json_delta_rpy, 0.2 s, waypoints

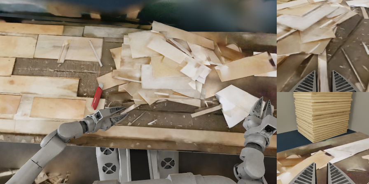R 297 -542 241, 77 -53 -34, -57 -82 0, 20. L 346 60 18, 36 -73 -58, -90 -44 0, 27. Camera 86 14 1151, 30 -3 -95, -7 -100 1

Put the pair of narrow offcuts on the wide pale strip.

{"right": {"position": {"x": -0.1, "y": -0.2, "z": 0.0}}, "left": {"position": {"x": 1.0, "y": 0.6, "z": -2.2}, "rotation": {"roll": 0.1, "pitch": 0.0, "yaw": 0.1}}}
